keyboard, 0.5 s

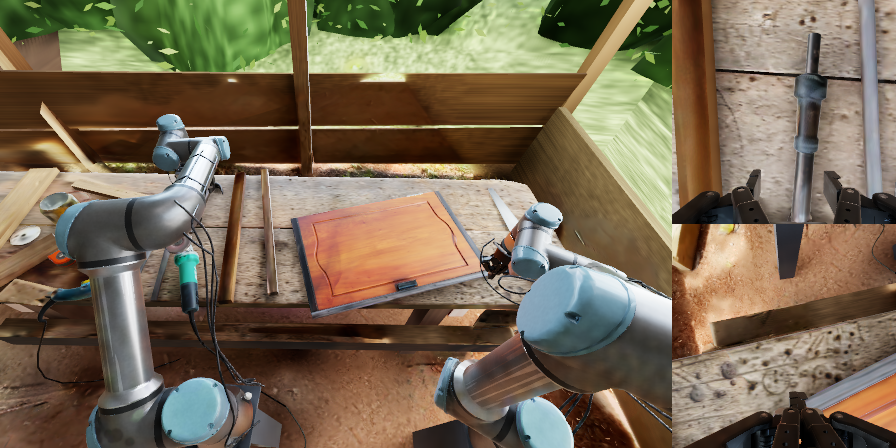R 536 850 470, 0 100 0, -98 0 22, 0. L -532 847 845, 0 100 0, -100 0 -5, 62. Camera 939, 2 78 62, 100 -2 0

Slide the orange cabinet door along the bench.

R> f1 x1 L> d145 f11 s33 q22 z26
